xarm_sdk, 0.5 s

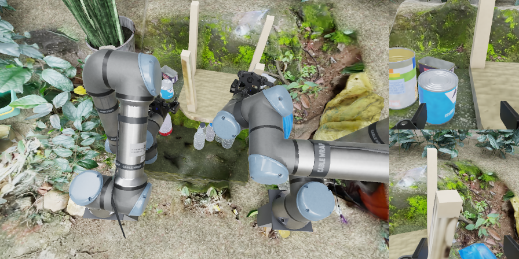R 372 -188 350, 81 -46 -37, -44 -89 13, 88. L 479 175 95, 94 -19 -30, -17 -98 10, 87. Camera -153 29 950, 47 1 -88, 5 -100 2
right.set_servo_cartesian([371.5, -188.0, 349.9, 161.2, -66.7, -9.1])
right.set_gripper_position(850)
left.set_servo_cartesian([478.7, 174.8, 95.1, 161.3, -71.8, 8.0])
left.set_gripper_position(847)

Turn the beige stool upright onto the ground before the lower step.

right.set_servo_cartesian([385.1, -145.3, 219.0, -1.4, -82.9, 154.7])
left.set_servo_cartesian([415.8, 120.9, 94.9, 26.8, -71.7, 126.0])
left.set_gripper_position(850)
